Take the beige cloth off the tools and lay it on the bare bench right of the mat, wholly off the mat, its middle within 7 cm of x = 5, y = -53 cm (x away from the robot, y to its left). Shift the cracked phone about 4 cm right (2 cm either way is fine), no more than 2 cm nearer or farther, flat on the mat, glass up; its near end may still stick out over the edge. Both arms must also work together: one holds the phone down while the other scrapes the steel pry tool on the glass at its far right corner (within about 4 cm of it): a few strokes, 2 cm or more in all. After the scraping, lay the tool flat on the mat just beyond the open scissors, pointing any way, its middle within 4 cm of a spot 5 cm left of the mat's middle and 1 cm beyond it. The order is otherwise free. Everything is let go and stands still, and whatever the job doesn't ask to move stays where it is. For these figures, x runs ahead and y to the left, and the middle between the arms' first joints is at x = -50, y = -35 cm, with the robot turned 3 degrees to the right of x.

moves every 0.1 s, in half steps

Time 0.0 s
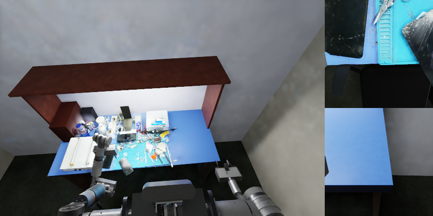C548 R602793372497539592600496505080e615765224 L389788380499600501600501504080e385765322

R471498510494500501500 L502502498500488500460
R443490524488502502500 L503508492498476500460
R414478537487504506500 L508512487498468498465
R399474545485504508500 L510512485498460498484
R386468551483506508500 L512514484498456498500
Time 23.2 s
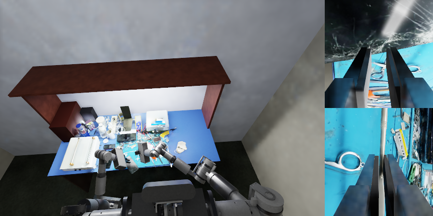C548 R437801400445572543486442580003e550754332 L423803378546587519462500593011e394779298

R492516531483518524497 L473448491
R493520523488512518497 L464448491
R492522517491508511497 L460448489
R493522511497504504497 L462454489
R495520507 L467462492e500492518
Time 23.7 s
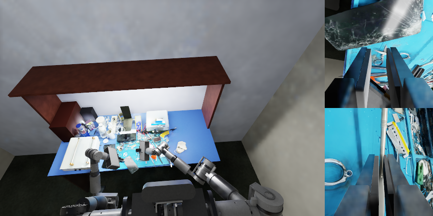C548 R435806406440568542501448585003e549754331 L414790374546587518462500593011e390777302

R495516505 L481480496e508496511
R496514503 L498492502
R498508502500500500514
R500502502500500500510
hold
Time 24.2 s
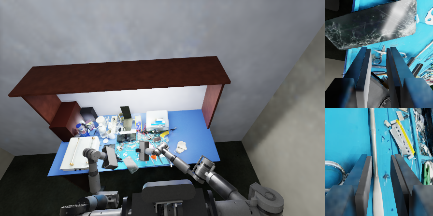C548 R434808406440568542501448585013e548752332 L412788374546587519462500592011e390776304

hold
hold
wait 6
R502488500
R504476497
R513464494
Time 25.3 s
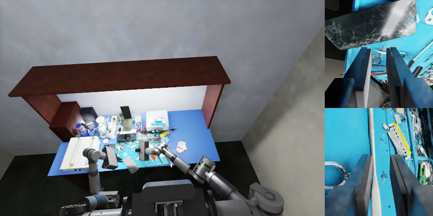C548 R435805405440568542500448585012e550753333 L412788374546587519462500592011e390776304

R523458489
R536452483
R548448480
R556450481
R558452478
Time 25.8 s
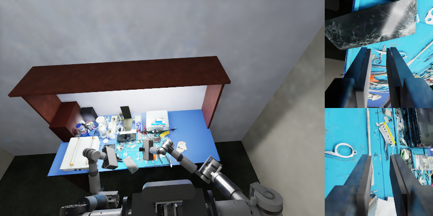C548 R446791400440569542500448585012e560758334 L412788374546587519462500592011e390776304

R550460479
R542466484e540506513
R523482493e524500513
R508494503
hold
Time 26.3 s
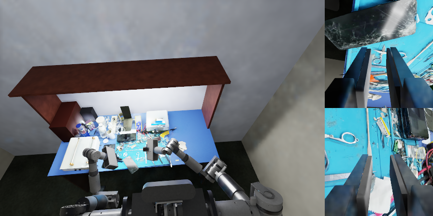C548 R453786397440568542501448585012e568760336 L412788374546587519462500592011e390776304

hold
hold
hold
hold
hold
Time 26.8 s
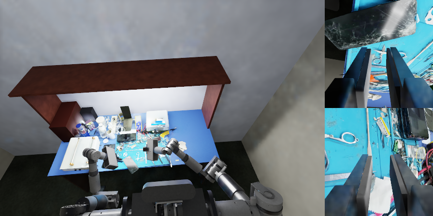C548 R453786397440568542501448585012e568760336 L412788374546587519462500592011e390776304

hold
hold
hold
hold
hold
